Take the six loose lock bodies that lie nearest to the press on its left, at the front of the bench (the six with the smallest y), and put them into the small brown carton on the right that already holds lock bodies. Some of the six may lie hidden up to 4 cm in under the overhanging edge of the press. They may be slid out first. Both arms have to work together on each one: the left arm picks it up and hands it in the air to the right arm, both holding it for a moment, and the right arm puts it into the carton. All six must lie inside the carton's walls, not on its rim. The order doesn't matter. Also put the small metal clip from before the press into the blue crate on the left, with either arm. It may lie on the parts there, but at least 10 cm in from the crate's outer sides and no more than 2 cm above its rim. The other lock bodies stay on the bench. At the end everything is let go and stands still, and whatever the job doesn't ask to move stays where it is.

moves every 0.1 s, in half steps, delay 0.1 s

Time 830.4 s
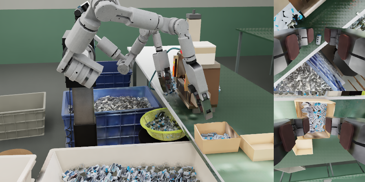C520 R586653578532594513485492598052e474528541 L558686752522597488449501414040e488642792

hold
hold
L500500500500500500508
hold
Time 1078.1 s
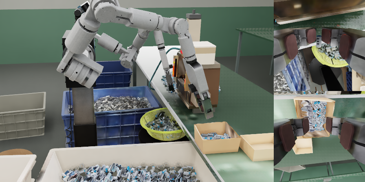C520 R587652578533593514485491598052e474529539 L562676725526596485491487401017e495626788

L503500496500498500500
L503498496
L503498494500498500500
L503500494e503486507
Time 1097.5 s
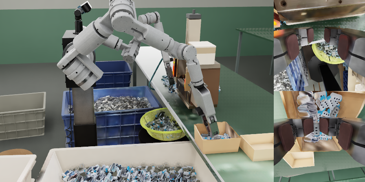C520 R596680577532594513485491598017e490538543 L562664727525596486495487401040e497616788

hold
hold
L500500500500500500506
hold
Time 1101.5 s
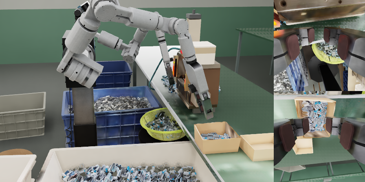C520 R587653578533593513485492598053e474528541 L562664726525596486495487401034e497616788

L500500500500500500508
hold
hold
hold
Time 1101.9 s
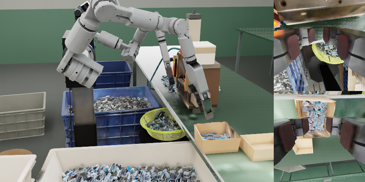C520 R587653578533593513485492598053e474528541 L562664726525596486495487401033e497616788

L500500500500500500508
hold
hold
hold
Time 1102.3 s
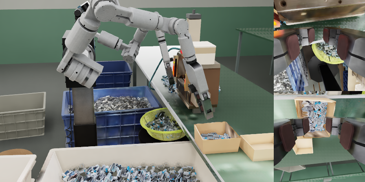C520 R587653578533593513485492598052e474528541 L562664726525596486495487401033e497616788

L500500500500500500506
hold
hold
hold
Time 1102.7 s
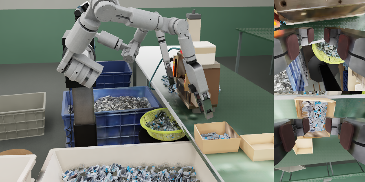C520 R587653578533593513485492598052e474528541 L562664726525596486495487401034e497616788

L500500500500500500507
hold
hold
hold
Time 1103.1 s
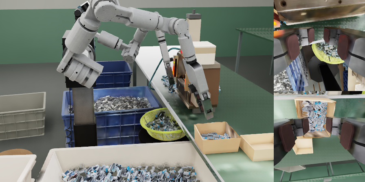C520 R587653578533593513485492598053e474528541 L562664726525596486495487401034e497616788

L500500500500500500508
hold
hold
hold
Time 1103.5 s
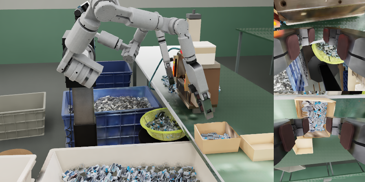C520 R587653578533593513485492598052e474528541 L562664726525596486495487401033e497616788

L500500502500500500508
hold
hold
L500500500500500500505
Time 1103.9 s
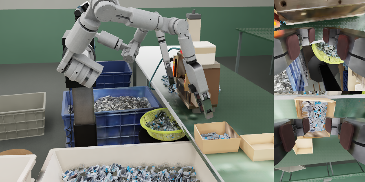C520 R587653578533593513485492598052e474528541 L562664726525596486495487401034e497616788

hold
hold
hold
L500500500500500500508
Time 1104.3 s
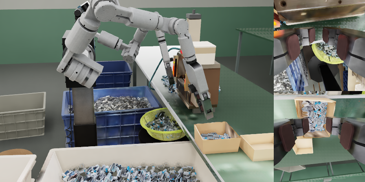C520 R587653578533593513485492598053e474528541 L562664726525596486495487401035e497616788

hold
hold
hold
L500500500500500500508
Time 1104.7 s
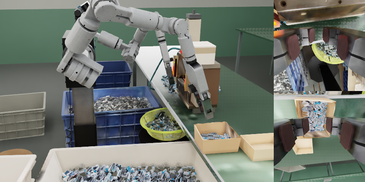C520 R587653578533593513485492598052e474528541 L562664726525596486495487401036e497616788

hold
hold
L500500500500500500505
L500500500500500500505
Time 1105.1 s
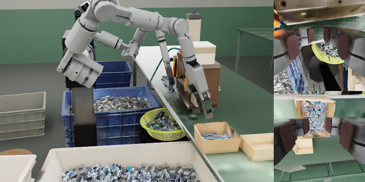C520 R587653578533593513485492598052e474528541 L562664726525596486495487401039e497616788

hold
hold
L500500500500500500505
L500500500500500500505
